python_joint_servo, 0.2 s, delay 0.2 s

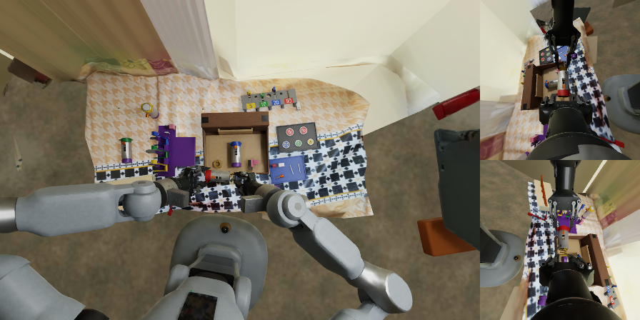R joints -26 46 -26 119 -8 -42 -59, 400 -17 152, 24 51 -83, 93 12 34, 26. L joints -39 -34 105 -127 -56 31 -1, 392 78 145, 35 -43 -83, -93 -10 -34, 46. Camera 364 -40 1082, 10 2 -99, 18 -98 0
right.servo_j([-0.460, 0.796, -0.457, 2.075, -0.135, -0.725, -1.038])
right.gripper.move(0.026)
left.servo_j([-0.681, -0.588, 1.840, -2.222, -0.979, 0.546, -0.017])
left.gripper.move(0.046)

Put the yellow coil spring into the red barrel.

right.servo_j([-0.572, 0.877, -0.329, 2.070, -0.277, -0.720, -1.162])
right.gripper.move(0.000)
left.gripper.move(0.000)
